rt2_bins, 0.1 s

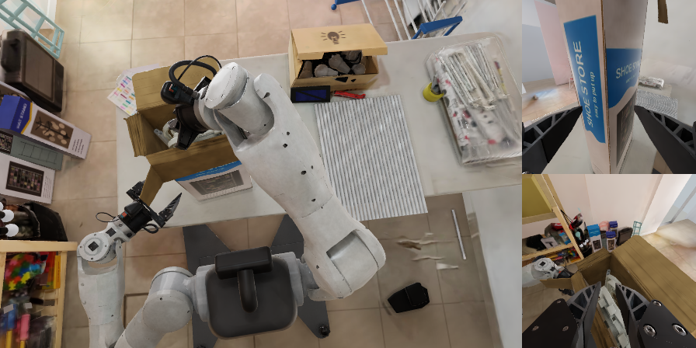R 377 95 689, 30 60 -74, 90 -44 0, 22. L 306 211 362, 61 -77 -18, -78 -62 0, 80. Camera 84 -41 1325, 23 -3 -97, -15 -99 0

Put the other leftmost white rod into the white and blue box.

1 128 128 128 128 128 128 184 128 128 128 128 128 128 0
